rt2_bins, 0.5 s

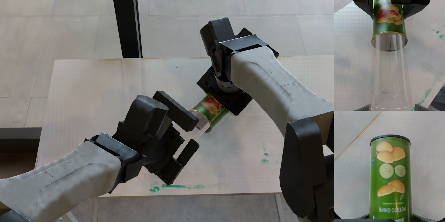R 492 -123 67, 38 -22 -90, -69 -71 -12, 65. L 350 9 64, 46 -47 -76, -71 -70 1, 74. Camera 42 8 763, 52 -1 -85, -1 -100 0

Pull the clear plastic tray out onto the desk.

0 128 128 128 128 128 128 68 134 122 127 128 127 128 0
